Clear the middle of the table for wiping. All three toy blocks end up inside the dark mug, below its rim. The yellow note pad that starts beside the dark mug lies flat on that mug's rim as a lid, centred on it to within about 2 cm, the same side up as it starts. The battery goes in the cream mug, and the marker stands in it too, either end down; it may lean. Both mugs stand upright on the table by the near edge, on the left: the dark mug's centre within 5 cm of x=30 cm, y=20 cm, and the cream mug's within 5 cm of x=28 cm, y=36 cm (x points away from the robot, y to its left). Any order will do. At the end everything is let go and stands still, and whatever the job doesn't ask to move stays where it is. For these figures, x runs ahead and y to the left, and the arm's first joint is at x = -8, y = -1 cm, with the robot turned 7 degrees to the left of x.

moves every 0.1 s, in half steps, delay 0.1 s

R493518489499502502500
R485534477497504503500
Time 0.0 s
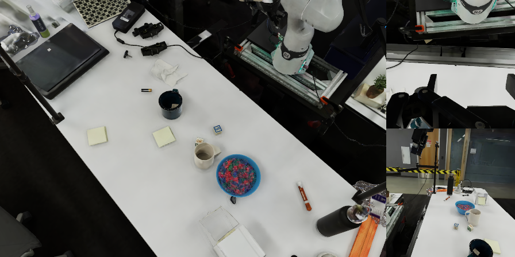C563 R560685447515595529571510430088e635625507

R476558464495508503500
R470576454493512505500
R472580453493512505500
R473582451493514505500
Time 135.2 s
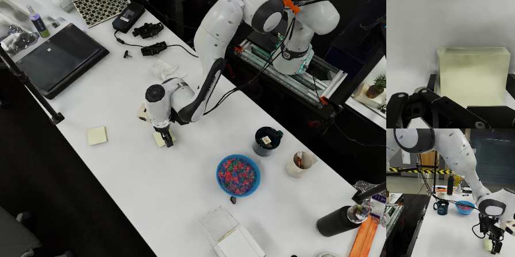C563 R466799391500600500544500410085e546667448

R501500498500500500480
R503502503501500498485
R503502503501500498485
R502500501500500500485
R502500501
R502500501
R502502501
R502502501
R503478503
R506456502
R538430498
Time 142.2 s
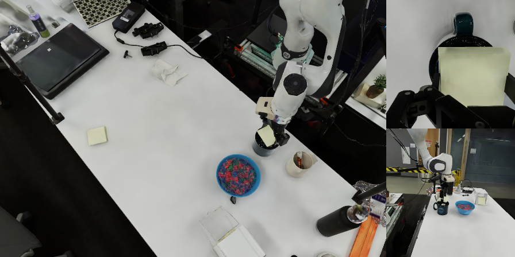C563 R575769379501600500545500411080e600623460

R500496506
R499494504
R499494504
R499494504
R497494503
R497494503
R497494503
R497494503
R497494503
R500494503
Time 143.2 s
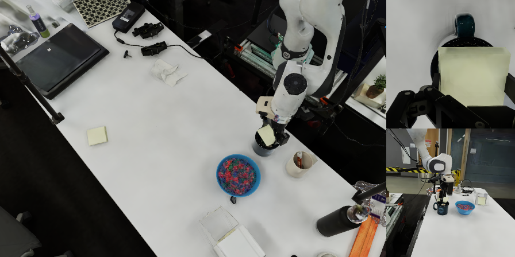C563 R575769380500600500544500410080e600623461

R500496503
hold
hold
hold
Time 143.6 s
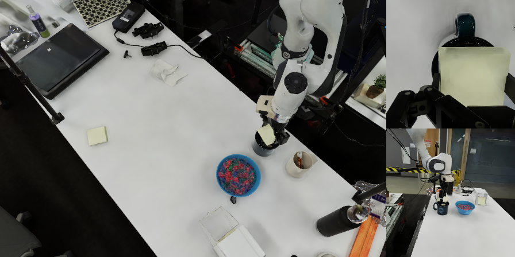C563 R575768380500600500544500410080e601622461

hold
R498512499
R495520496
R495526493
R496530492
R496534492
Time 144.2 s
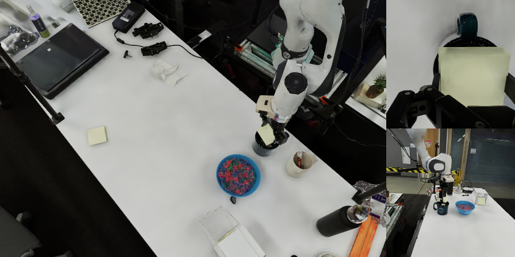C563 R574769380499600500544501410080e600623460

R496532492
R496530492
R495530491
R495528491
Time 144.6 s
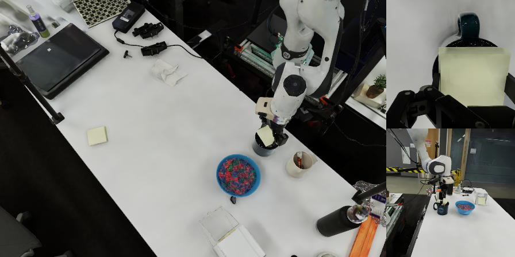C563 R574772380499600500544501410080e598624459

R495524491
R495518491
R496514489
R496512489
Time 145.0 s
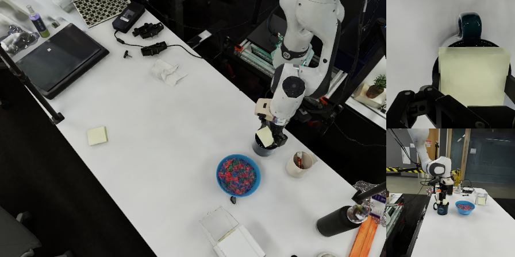C563 R574774381499600501544501410080e597624457

R496512489
R496512489
R496512489
R496510489
R498508490
R499504492
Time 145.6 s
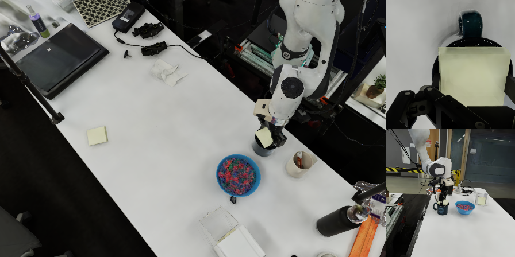C563 R574775380500600500544500410080e596625457

R501500493
R502498494
R502498494
R502498494
R502498494
R503500497
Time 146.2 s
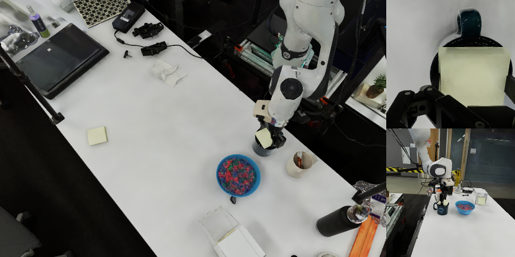C563 R574775379500600500544500410080e596625456

hold
hold
hold
hold
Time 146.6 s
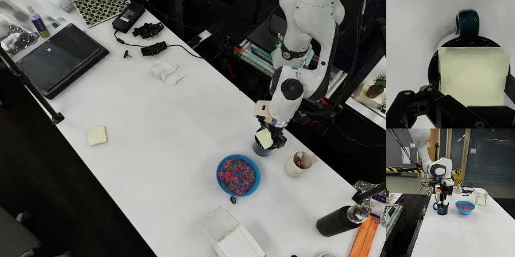C563 R574775379500600500544500410080e596625456

hold
R500500500500500500514
R500498500500500500509
R500498500500500500509
hold
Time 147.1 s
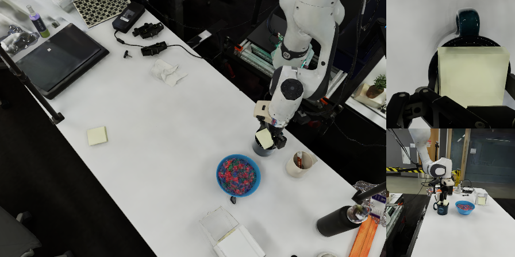C563 R574775379500600500544500410088e596625456

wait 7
R500492503
R500486503
R500478503
R502470504
R502450504
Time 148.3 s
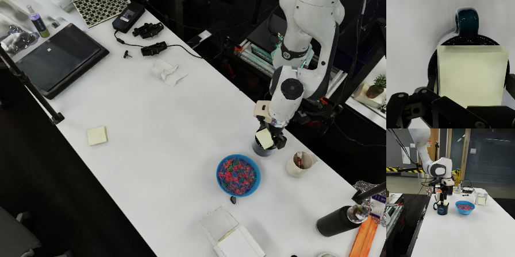C563 R573775379500600500544500410088e596625456

R505432504
R505408504
R505388504
R505392507
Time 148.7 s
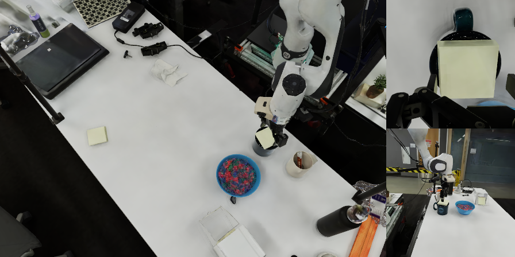C563 R573765378500600500543500410088e602622462

R506404508
R508436509
R508466509
R508488509
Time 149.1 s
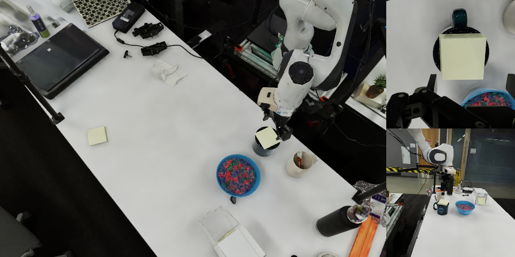C563 R573753378498600500543500410088e608620469

R506498508
R506500508
R506500508
R508500506
R508500506
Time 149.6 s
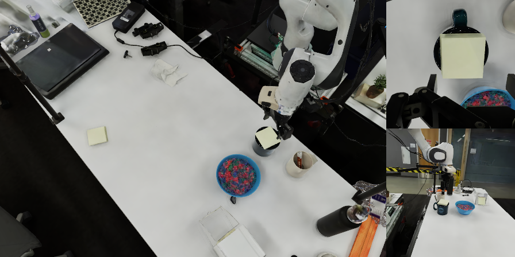C563 R573753378499600500543500410088e608620470

R505500507
R505500507
R503500505
R503500505
R503500505
R503500505
R503500505
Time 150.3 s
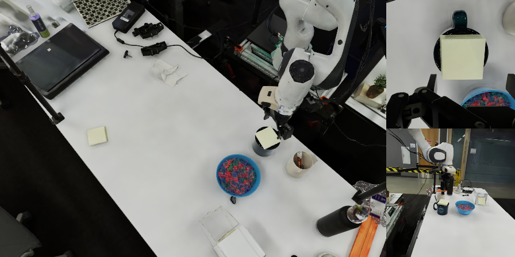C563 R573753378499600500544500410088e608620470

R503500505
R500498506
R499498504
R499498504
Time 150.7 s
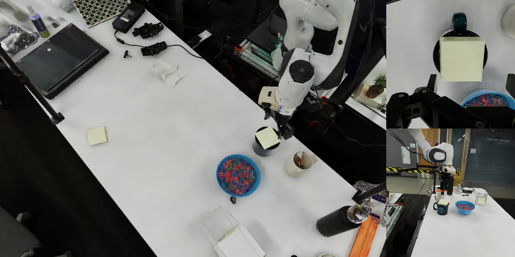C563 R574753379500600500544500410088e608620470

R499498504
R499498504
R496498505
R496498505
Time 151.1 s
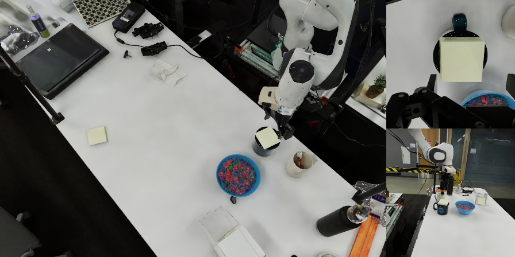C563 R574753379500600500544500410088e608620470

R497498503
R497498503
R499498502
R497498503
